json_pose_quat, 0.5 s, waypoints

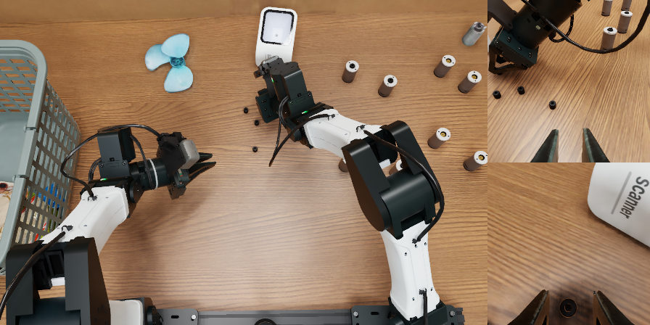R 520 -4 26, 67 32 -67, 43 -90 0, 28. L 312 123 127, 34 -87 -37, -93 -37 2, 13. Camera 33 29 902, 33 3 -94, -1 -100 -4
{"right": {"position": [0.520, -0.004, 0.026], "rotation": [0.091, -0.892, -0.203, -0.394], "gripper": 0.028}, "left": {"position": [0.312, 0.123, 0.127], "rotation": [0.321, 0.687, -0.461, 0.460], "gripper": 0.013}}

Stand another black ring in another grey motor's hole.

{"right": {"position": [0.519, -0.004, 0.017], "rotation": [0.087, -0.894, -0.199, -0.391], "gripper": 0.026}, "left": {"rotation": [0.321, 0.687, -0.461, 0.462]}}
